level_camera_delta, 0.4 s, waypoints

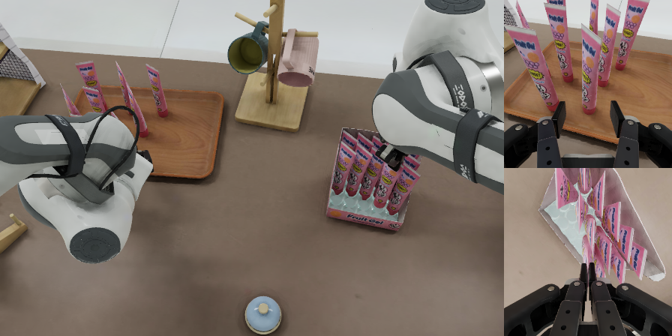R 259 681 484, 3 100 0, 74 -2 67, 5. L -280 766 573, -15 50 85, 98 0 17, 57. Camera 851, -1 82 57, 100 1 0

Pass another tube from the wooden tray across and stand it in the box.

R500500500500500500495 L502505509500500499501
